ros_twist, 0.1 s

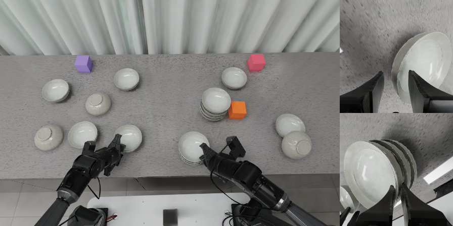R 184 -129 95, 43 32 -85, -64 -55 -53, 8. L 238 187 44, 48 -22 -85, 78 -35 53, 32. Camera 0 5 850, 44 -2 -90, -3 -100 0

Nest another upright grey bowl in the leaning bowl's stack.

right_twist: {linear: {x: -0.006, y: -0.014, z: -0.013}, angular: {x: -0.03, y: 0.03, z: -0.04}}
right_gripper: {position: 0.048}
left_twist: {linear: {x: 0.000, y: 0.000, z: 0.000}, angular: {x: 0.00, y: 0.00, z: 0.00}}
left_gripper: {position: 0.000}
